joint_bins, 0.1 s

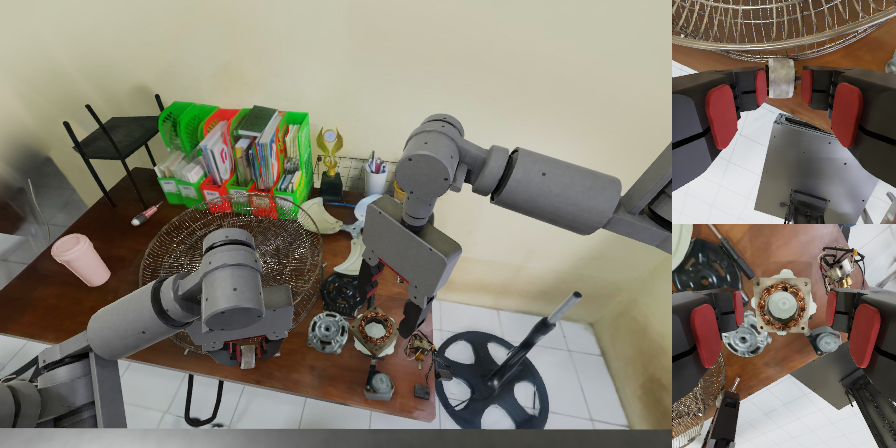R joints -4 95 10 -63 -99 -94 -66, 533 -117 136, 2 5 -100, -75 -66 -4, 106. L joints -121 -101 158 -97 -17 124 -88, 462 206 54, 13 15 -98, 19 -97 -13, 52. Torso joints 592. Base. Camera 133 -3 799, 72 1 -70, 0 -100 0

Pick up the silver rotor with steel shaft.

128 128 128 128 128 128 128 254 128 128 128 128 128 128 128 149 128 128 128 128
